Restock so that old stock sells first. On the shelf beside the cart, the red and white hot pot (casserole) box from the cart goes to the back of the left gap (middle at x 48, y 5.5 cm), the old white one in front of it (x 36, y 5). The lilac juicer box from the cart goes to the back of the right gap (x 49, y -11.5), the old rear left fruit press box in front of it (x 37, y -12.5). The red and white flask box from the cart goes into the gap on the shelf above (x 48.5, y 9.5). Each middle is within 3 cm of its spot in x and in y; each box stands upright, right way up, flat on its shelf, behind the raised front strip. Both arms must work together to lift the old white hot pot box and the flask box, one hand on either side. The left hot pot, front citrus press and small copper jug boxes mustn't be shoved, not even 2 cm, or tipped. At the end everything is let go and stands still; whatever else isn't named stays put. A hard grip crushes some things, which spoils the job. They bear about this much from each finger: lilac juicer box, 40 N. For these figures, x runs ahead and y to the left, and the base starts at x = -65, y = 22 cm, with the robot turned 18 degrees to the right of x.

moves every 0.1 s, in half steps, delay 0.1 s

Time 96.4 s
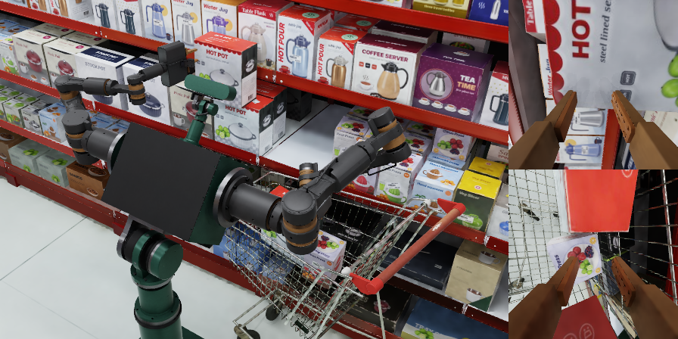C534 R550815631520583552561448559031e591701578 L441706744566502575502600496032e325728717 E500530

L585636400471506529500e645492531
L569630394477504530500e644494518
L546614400486502529500e636496506
L530590411492504527500e615498496
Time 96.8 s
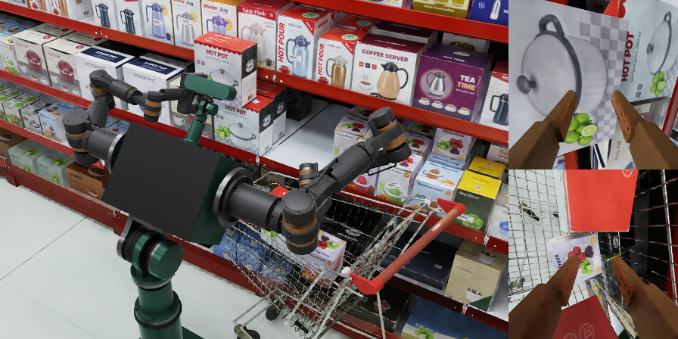C534 R550815631520583552561448559031e591701578 L459738723563533570480594473032e357726723 E500530

L517564431494504521500e587498493
L508536458498502511500e553500493
L503514483e522500497
L502504496
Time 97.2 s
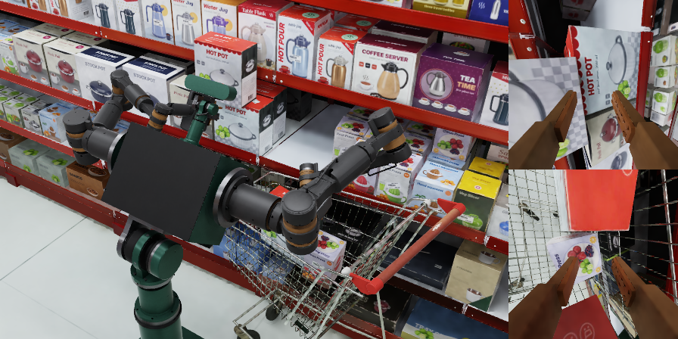C534 R550815631520583552561448559031e591701578 L462749711559543568468590470032e373725723 E500530

L500500500
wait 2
L508510497499500503500e509502499
L529538490494500509500e532506493
L556572479485502517500e557512488
